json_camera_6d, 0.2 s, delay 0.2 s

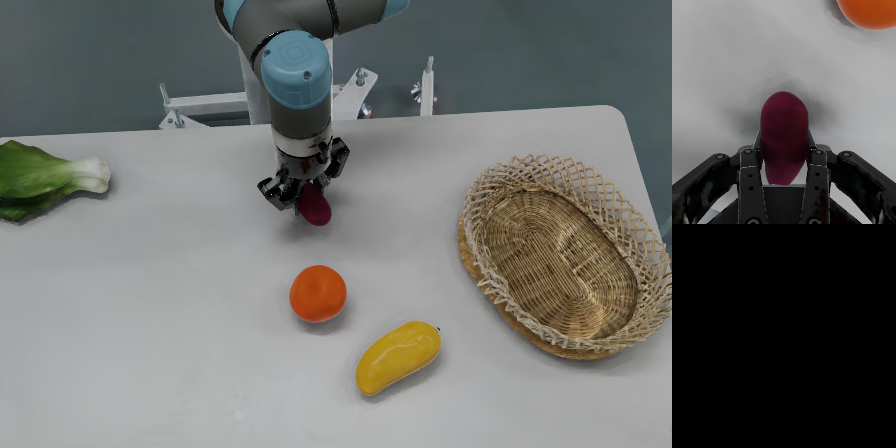R -43 -37 1082, 0 47 89, -83 50 -26, 41. Camera 973, 0 -46 -89
{"arm": {"position": [-0.043, -0.037, 1.082], "rotation": [0.562, 0.733, -0.383, -0.827, 0.496, -0.264], "gripper": 0.041}}

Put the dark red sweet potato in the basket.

{"arm": {"position": [-0.043, -0.053, 1.050], "rotation": [0.562, 0.732, -0.385, -0.827, 0.496, -0.264], "gripper": 0.000}}
